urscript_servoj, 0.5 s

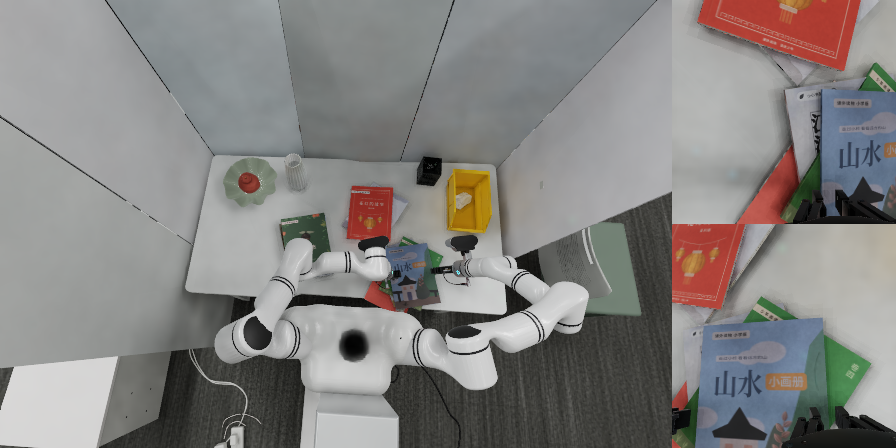R joints 26 58 -154 -87 -78 -32 177, 261 -310 51, 12 28 -95, 21 -94 -25, 19. L joints -74 -129 136 63 127 68 -275, 221 -139 58, 2 -26 -96, 20 -94 26, 12. Camera 16 49 1310, 30 1 -95, 6 -100 0
servoj([0.4472, 1.0064, -2.6911, -1.5112, -1.3570, -0.5545, 3.0901]) # right
rq_move(178) # right
servoj([-1.2907, -2.2586, 2.3690, 1.0988, 2.2230, 1.1836, -4.7966]) # left
rq_move(204) # left

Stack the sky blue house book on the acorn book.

servoj([0.4372, 1.0255, -2.6905, -1.4883, -1.3538, -0.5497, 3.0772]) # right
rq_move(179) # right
servoj([-1.3114, -2.2590, 2.4038, 1.0619, 2.1886, 1.1357, -4.7934]) # left
rq_move(205) # left
